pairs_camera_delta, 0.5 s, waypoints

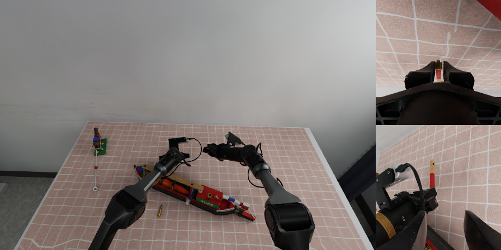R 94 119 897, -60 5 80, 73 42 53, 36. L -69 167 1026, -7 19 98, -99 8 -8, 13. Camera 890, 0 -70 -71

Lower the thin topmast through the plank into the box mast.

R: position x=+0 y=+0 z=+0 grip=+1 | L: position x=+1 y=-4 z=-5 rotation rx=+0.3 ry=+0.4 rz=-0.3 grip=-13
